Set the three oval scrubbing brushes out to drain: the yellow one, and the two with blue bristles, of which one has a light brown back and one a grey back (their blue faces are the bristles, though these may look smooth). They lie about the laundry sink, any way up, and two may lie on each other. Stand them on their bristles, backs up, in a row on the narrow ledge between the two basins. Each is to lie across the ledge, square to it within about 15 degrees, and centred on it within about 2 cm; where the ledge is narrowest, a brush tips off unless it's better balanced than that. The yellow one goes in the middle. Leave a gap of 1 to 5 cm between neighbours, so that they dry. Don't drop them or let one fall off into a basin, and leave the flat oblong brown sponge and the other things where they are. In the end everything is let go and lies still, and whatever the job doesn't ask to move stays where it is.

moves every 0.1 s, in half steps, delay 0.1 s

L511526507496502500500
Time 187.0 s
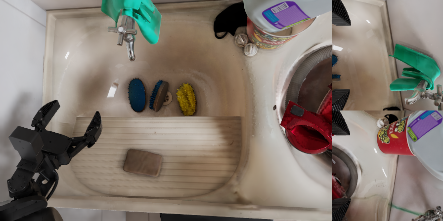C579 R587680274480557580597499525106e580670153 L419678276520555581597503474105e423670155

L521552515490504499500
L529566516488506499500
L527566518488506499500
L529568518488506499500
L519544515494504500500
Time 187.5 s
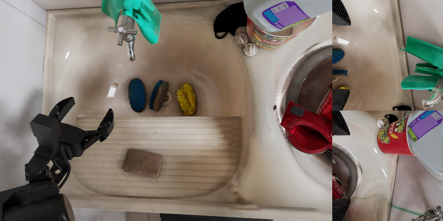C579 R587680274480557580597499525106e580670153 L425693280524563574595499470105e421671158

L521544513492504499492e485498513
L521556517490502499492e481498521
L525568518488504499493
L521544513492504499500
L521542513492504499491
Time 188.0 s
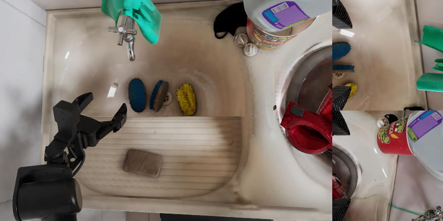C579 R587680274480557580597499525106e580670153 L430706283527568568595495468097e419671163

L521554517490504501492
L527568520486504499493
L519544515492502499500
L519542515492502499491
L521556517488502499492
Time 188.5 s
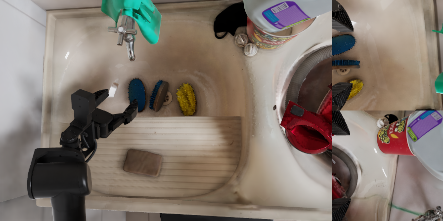C579 R587680274480557580597499525106e580670153 L435719287529573562594492466088e419672170

L527566520486502499493
L519544515490502501500
L521544515490502499492e494500536
L521556517486502501492e497500546
L523566518484504501494
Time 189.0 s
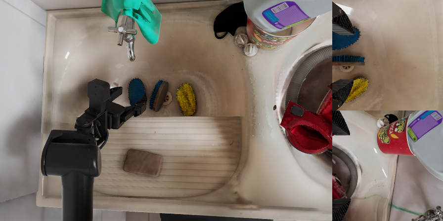C579 R587680274480557580597499525106e580670153 L440733290530580552593487466076e420673179

L517538515492504501500
L517540515490504503491
L521550517486504505491
L525552516484506503493
L517536513490504503500
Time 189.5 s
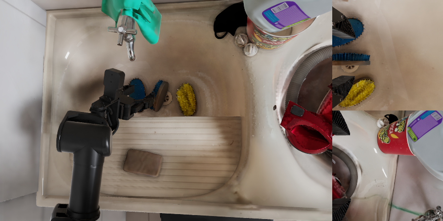C579 R587680274480557580597499525106e580670153 L445746294530586541592485464067e422673190

L511530511492504505500
L513528511492504507500
L513524511492506507500
L509518509492504505500e496490534
L506514506494504502500
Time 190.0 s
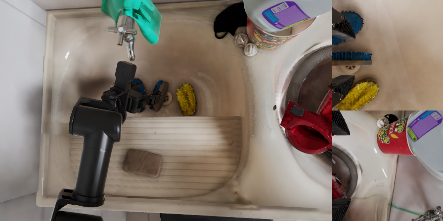C579 R587680274480557580597499525106e580670153 L448752296528590534591486462066e423672199

L500512506496504504500
L504512504496502504500
L504510506496502502500
L506510506496502502500
L504510506
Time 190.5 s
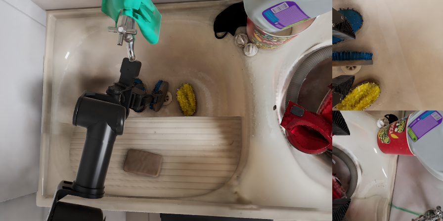C579 R587680274480557580597499525106e580670153 L448756296525592530591488461066e424670204

L506504504
hold
hold
hold
L509524511
L517550521
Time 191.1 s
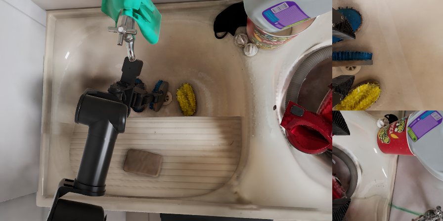C579 R587680274480557580597499525106e580670153 L448758298525592530591488460066e425670206

L521558517
L517550515498500498500
L511538513
Re516492493 L509530511498498500500
Re517490491 L507520508
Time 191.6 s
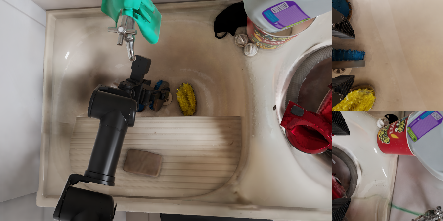C579 R586679274480556580597499525106e580670153 L452769301526592530591487461066e431668213

R506502498 L506512506e497490516
L500504504500500500460e491492511
L494502500500502500460
L498500500500500500460
L498500500500500500470
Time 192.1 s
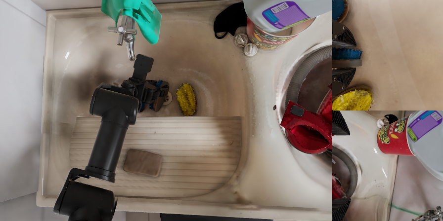C579 R587680274480557580597499525106e581669152 L453771302526592529591487461034e431667215

L498500500500500500476
L498500500500500500476
L498500500500500500476
R480504501498496504500 L496474496
R458508503496492506500 L493448492
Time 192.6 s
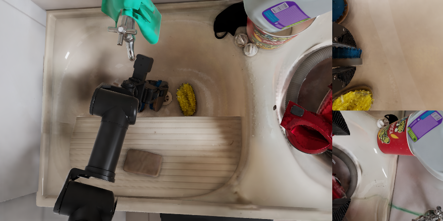C579 R586680274479557580597499525106e582669152 L453769301526592529591487461034e431668213

R436512506497486508500 L520444493510494499490
R424512509497484510500 L545456489518490497490
R446508506497488508500e515498509 L547478479512494495490
R446508506497488508500e517498511 L537478485514492495490
R440512506497488508500 L536468494520488493490e502518440
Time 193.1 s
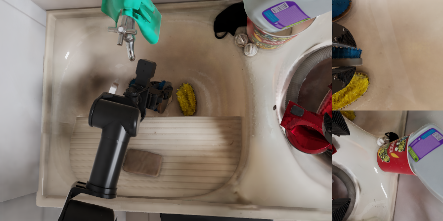C579 R572683275467558575593507535106e583670155 L459759300524588540593490465034e430673201

R442510506497488508500 L539474489516492493490e497514448
R440510506497488508500 L528472492518492493490
R430512507495486510500 L532460500523488490490
R438510506497488510500e509502519 L530468494519490491490
R440508506497488510495e513500519 L520458499519490489490e493504454
